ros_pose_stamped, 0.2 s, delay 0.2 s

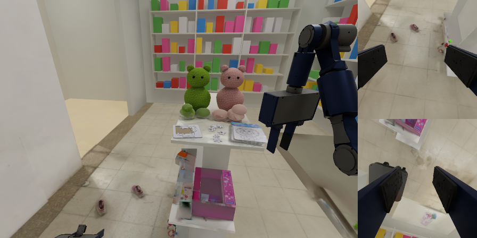R 552 -304 114, 1 0 -100, 30 -95 0, 43. L 579 379 -350, 75 -1 -66, -1 -100 0, 86. Base. Camera 107 2 404, 91 0 -41, 0 -100 0
right_pose: {position: {x: 0.5517, y: -0.3039, z: 0.1143}, orientation: {x: 0.988, y: 0.153, z: 0.004, w: 0.000}}
right_gripper: {position: 0.0428}
left_pose: {position: {x: 0.5787, y: 0.3791, z: -0.3502}, orientation: {x: 0.912, y: -0.002, z: 0.410, w: 0.002}}
left_gripper: {position: 0.0860}
base: {forward: 0.0000, left: 0.0000, turn_left: 0.000}

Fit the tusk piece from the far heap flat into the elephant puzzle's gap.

right_pose: {position: {x: 0.5518, y: -0.3037, z: 0.1144}, orientation: {x: 0.988, y: 0.153, z: 0.004, w: 0.000}}
right_gripper: {position: 0.0429}
left_pose: {position: {x: 0.5788, y: 0.3791, z: -0.3502}, orientation: {x: 0.912, y: -0.003, z: 0.411, w: 0.001}}
base: {forward: 0.0198, left: -0.0009, turn_left: 0.012}
